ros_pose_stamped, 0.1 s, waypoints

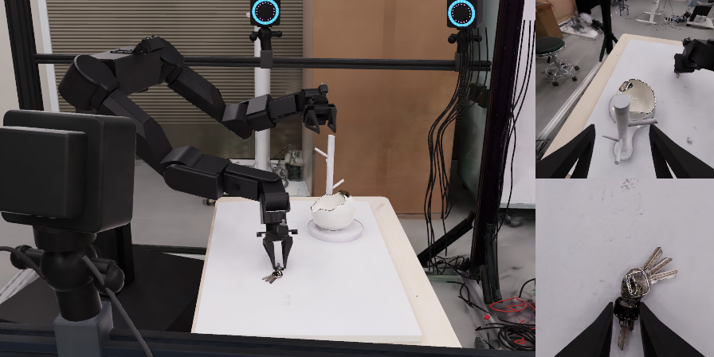R 599 -265 38, 21 -37 -90, -87 -50 0, 25. L 591 206 282, 52 -74 -42, -81 -58 1, 51. Camera 1081 -1664 819, -32 88 -34, 94 34 0
right_pose: {position: {x: 0.5990, y: -0.2652, z: 0.0380}, orientation: {x: 0.844, y: -0.489, z: 0.190, w: 0.109}}
right_gripper: {position: 0.0247}
left_pose: {position: {x: 0.5911, y: 0.2064, z: 0.2820}, orientation: {x: 0.749, y: -0.383, z: 0.478, w: 0.251}}
left_gripper: {position: 0.0508}

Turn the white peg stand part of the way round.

right_pose: {position: {x: 0.5994, y: -0.2644, z: 0.0381}, orientation: {x: 0.843, y: -0.493, z: 0.189, w: 0.106}}
right_gripper: {position: 0.0213}
left_pose: {position: {x: 0.5918, y: 0.2053, z: 0.2819}, orientation: {x: 0.753, y: -0.378, z: 0.478, w: 0.249}}
left_gripper: {position: 0.0506}
